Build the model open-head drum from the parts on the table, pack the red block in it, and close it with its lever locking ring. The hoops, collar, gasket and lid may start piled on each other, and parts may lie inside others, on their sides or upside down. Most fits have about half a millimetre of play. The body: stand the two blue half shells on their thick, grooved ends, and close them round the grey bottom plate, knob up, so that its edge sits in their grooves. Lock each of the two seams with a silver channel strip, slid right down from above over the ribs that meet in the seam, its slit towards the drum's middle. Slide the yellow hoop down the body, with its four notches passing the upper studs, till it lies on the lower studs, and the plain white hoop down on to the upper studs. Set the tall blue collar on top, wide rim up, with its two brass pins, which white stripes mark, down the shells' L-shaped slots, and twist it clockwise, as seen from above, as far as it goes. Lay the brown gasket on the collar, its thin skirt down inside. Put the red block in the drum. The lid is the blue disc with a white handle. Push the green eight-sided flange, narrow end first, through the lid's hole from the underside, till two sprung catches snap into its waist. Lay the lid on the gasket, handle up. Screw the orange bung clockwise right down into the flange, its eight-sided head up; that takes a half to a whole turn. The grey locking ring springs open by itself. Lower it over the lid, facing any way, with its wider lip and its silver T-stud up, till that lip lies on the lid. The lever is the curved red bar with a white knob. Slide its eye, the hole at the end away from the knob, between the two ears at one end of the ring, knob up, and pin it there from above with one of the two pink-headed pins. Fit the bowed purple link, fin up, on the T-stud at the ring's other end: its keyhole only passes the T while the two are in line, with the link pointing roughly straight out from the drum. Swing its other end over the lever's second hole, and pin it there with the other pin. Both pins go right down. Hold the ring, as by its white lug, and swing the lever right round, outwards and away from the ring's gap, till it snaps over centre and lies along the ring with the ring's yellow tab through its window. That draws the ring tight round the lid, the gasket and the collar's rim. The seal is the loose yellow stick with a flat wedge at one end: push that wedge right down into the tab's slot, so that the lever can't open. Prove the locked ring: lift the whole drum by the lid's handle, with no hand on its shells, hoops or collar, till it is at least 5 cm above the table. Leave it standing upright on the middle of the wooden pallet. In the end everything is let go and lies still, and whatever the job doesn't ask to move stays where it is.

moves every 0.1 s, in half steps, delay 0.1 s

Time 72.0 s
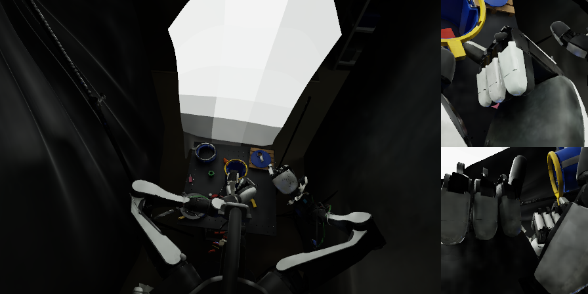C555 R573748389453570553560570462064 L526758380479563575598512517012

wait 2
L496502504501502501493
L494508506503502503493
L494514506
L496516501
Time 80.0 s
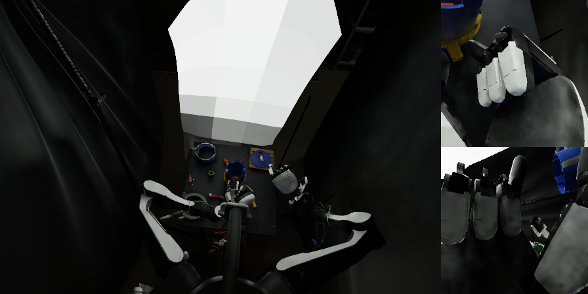C555 R573748389453570553560570462064 L527773379478564573597514518023

L496402465475468471505
L473416487469452469505
L453440518469440471500
L440458539472434477500
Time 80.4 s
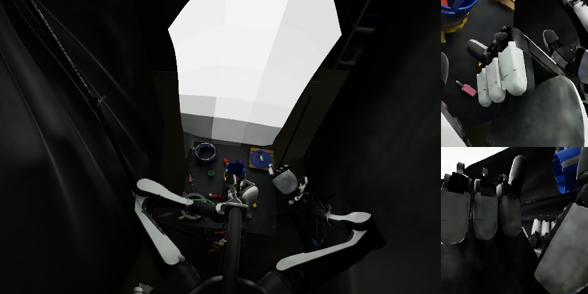C555 R573748389453570553560570462064 L526757373477581554592501539024

L439474546473432481500
L440482547475432483500
L444486549476432481500
L446490548478432480500
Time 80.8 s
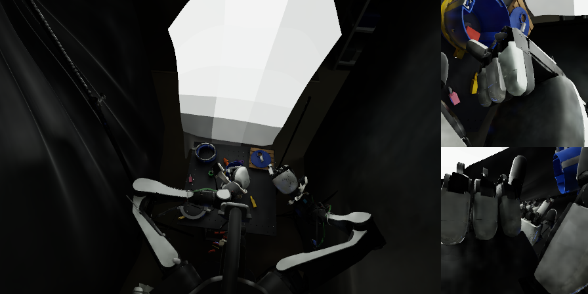C555 R573748389453570553560570462064 L515752380471593523565501576025

L446494548480430480500
L446496548482430481500
L449498548483430483500
L451498548485428481500
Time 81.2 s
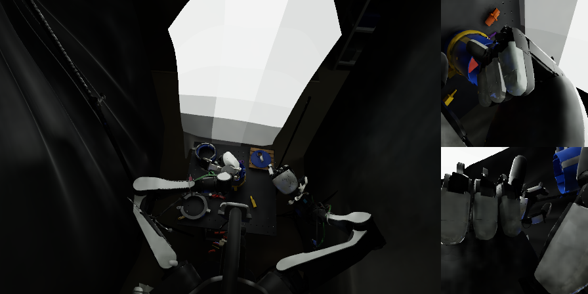C555 R573748389453570553560570462064 L505752388480598497525508597025

L453502549487426481500
L453504552490426482500
L450512555496426484500
L447518557499426487500
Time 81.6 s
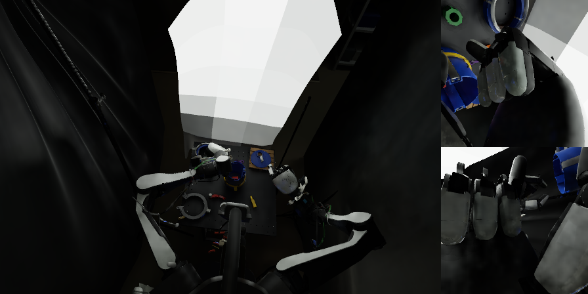C555 R573748389453570553560570462064 L496753397500599484478515596025

L440526564507426490500
L436532571513426493500
L427546577523434500500
L421556583528440506500
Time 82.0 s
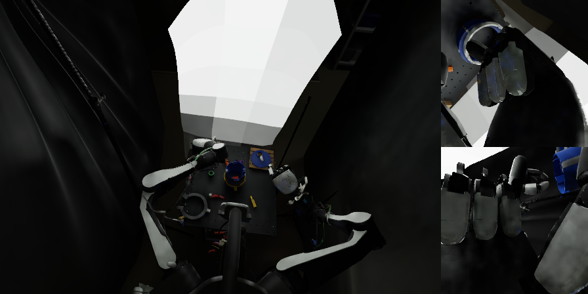C555 R573748389453570553560570462064 L486757410515599495436513575025

L443564559521464507500
L466564539513482507500
L490552518507494504500
L506542506
